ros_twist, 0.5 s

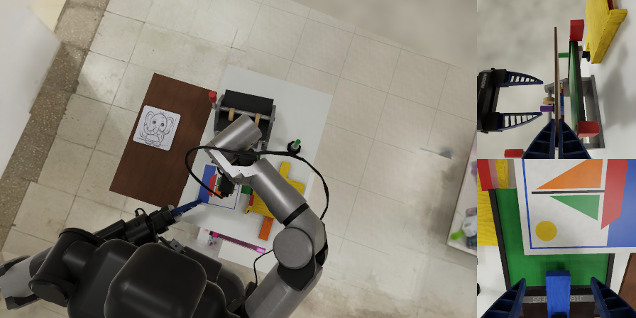R 401 -25 140, 1 0 -100, -20 98 0, 60. L 248 31 94, 78 -62 0, 0 1 -100, 3. Camera 228 -119 1245, 16 8 -98, 41 -91 0

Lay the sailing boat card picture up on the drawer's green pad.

right_twist: {linear: {x: 0.000, y: 0.000, z: 0.000}, angular: {x: 0.00, y: 0.00, z: 0.00}}
right_gripper: {position: 0.060}
left_twist: {linear: {x: 0.023, y: -0.025, z: -0.015}, angular: {x: 0.00, y: 0.00, z: 0.00}}
left_gripper: {position: 0.000}
